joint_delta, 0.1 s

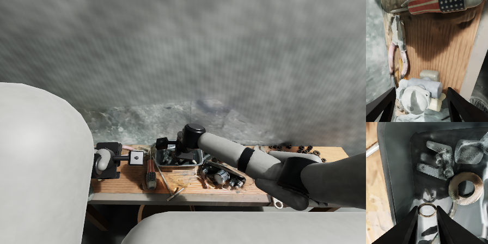R joints -21 2 -54 -78 -42 51 -65, 473 76 30, -2 19 -98, 100 -3 -2, 21. L joints -35 86 -71 -129 -10 36 -18, 390 290 141, 42 1 -91, -91 -3 -42, 59. Torso joints 563. Base. Camera 64 60 671, 70 1 -71, 0 -100 -1

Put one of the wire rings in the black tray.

R505494504515498491507479 L500500500500500500500501
